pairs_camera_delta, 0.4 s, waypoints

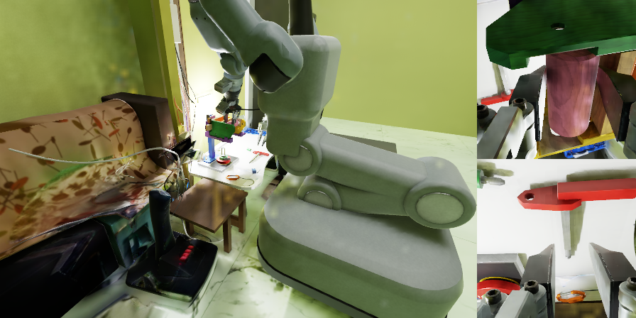R 121 -83 1238, -33 94 -4, 85 27 -46, 24. L -41 -157 1033, -9 65 75, -81 -49 32, 34. Camera 567, -1 -89 -46

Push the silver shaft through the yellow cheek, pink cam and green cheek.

R: position x=+2 y=+7 z=+8 rotation rx=+1.8 ry=-2.1 rz=+0.4 grip=-1 | L: position x=+0 y=+0 z=+1 rotation rx=-0.2 ry=+0.2 rz=-0.5 grip=-34
